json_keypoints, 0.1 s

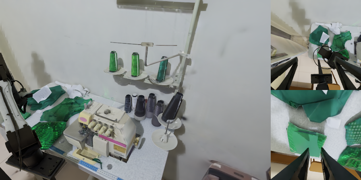R 243 162 52, 1 2 -100, 18 -98 -2, 32. L 273 261 416, 49 1 -87, -1 -100 -2, 98. Camera -202 -670 678, 80 21 -56, 28 -96 4
{"right": {"points": [241.6, 159.3, 172.3, 238.1, 187.4, 52.8, 247.4, 136.1, 51.9]}, "left": {"points": [214.2, 259.3, 520.9, 272.2, 201.7, 415.1, 274.0, 319.9, 417.7]}}

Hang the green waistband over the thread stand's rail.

{"right": {"points": [239.3, 158.8, 148.0, 232.1, 182.9, 27.8, 242.2, 131.3, 28.3]}, "left": {"points": [214.1, 259.3, 521.0, 272.1, 201.7, 415.1, 273.9, 319.9, 417.8]}}
